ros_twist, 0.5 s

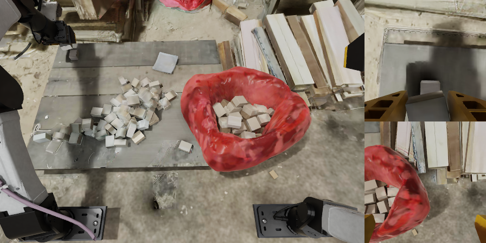R 276 -352 307, 49 1 -87, 1 -100 -1, 94. L 585 415 70, 45 6 -89, 11 -99 -1, 37. Camera 52 0 548, 40 -1 -91, -1 -100 1

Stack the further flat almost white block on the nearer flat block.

right_twist: {linear: {x: 0.000, y: 0.000, z: 0.000}, angular: {x: 0.00, y: 0.00, z: 0.00}}
right_gripper: {position: 0.094}
left_twist: {linear: {x: -0.010, y: 0.002, z: -0.043}, angular: {x: -0.01, y: 0.07, z: 0.00}}
left_gripper: {position: 0.021}
